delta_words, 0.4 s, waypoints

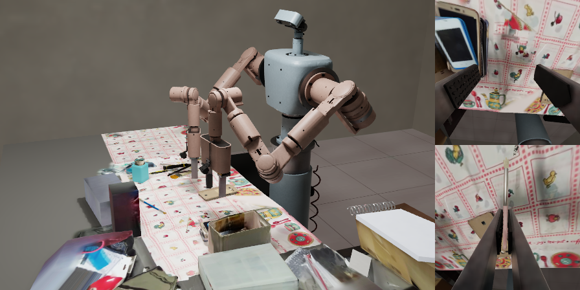R -93 784 1795, 1 99 -16, -4 16 99, 6. L -6 729 1546, 1 100 0, -50 1 87, 82. Camera 852, 0 34 94, 100 0 0

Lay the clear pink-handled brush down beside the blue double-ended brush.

R left 67 down 11 near 83 tipnear 9 cw 31 tipleft 2 close 6 L right 0 tipaway 0
